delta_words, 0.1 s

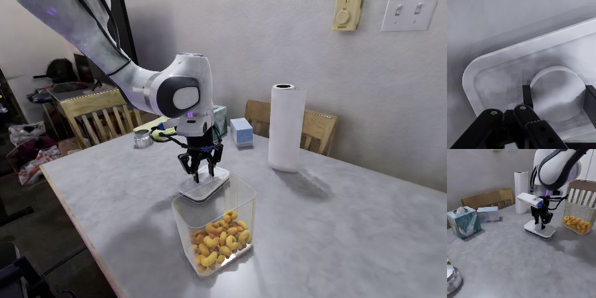R -82 393 558, -1 100 0, 82 1 57, 49. Camera 440, -3 48 88, 100 5 0

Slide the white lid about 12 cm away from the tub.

R right 1 down 4 away 1 tipaway 0 close 41
